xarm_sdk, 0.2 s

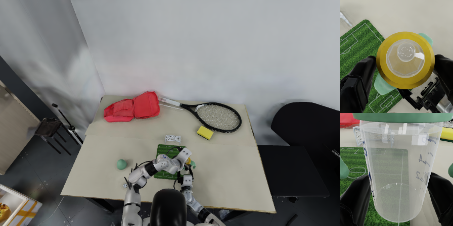R 334 -79 43, 99 10 -9, 10 -99 -2, 59. L 340 -72 150, 50 -42 -76, -65 -76 -1, 60. Camera -45 6 1042, 63 2 -78, 6 -100 2
right.set_servo_cartesian([334.2, -79.2, 43.3, -169.8, -84.8, -4.3])
right.set_gripper_position(612)
left.set_servo_cartesian([340.2, -72.2, 150.4, -179.2, -40.5, -41.0])
left.set_gripper_position(625)

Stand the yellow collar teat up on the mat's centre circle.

right.set_servo_cartesian([337.8, -83.1, 47.2, -181.2, -85.7, 1.8])
right.set_gripper_position(185)
left.set_servo_cartesian([345.4, -76.9, 160.1, -179.4, -41.1, -35.6])
left.set_gripper_position(202)
